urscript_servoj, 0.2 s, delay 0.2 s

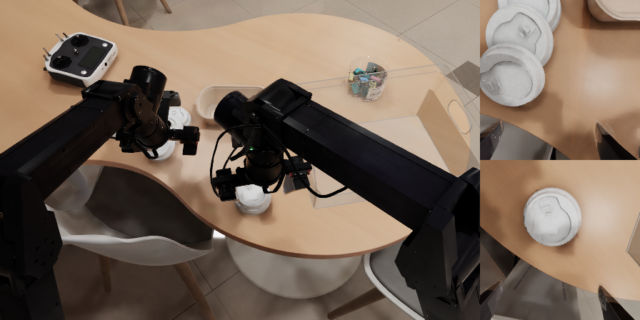R joints 43 124 118 -78 1 31, 329 -8 103, 4 4 -100, 19 -98 -3, 87. L joints -15 116 96 -49 0 -7, 465 192 69, 31 -8 -95, -11 -99 5, 87. Camera 2 2 699, 56 4 -83, 1 -100 -5
servoj([0.7536, 2.1626, 2.0546, -1.3672, 0.0125, 0.5434]) # right
rq_move(1) # right
servoj([-0.2686, 2.0219, 1.6805, -0.8511, 0.0034, -0.1309]) # left
rq_move(2) # left

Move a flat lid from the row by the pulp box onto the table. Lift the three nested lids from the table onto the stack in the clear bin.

servoj([0.7404, 2.2963, 2.2039, -1.3878, 0.0191, 0.5080]) # right
rq_move(0) # right
servoj([-0.1963, 2.0311, 1.6875, -0.8047, 0.0408, -0.0781]) # left
rq_move(0) # left
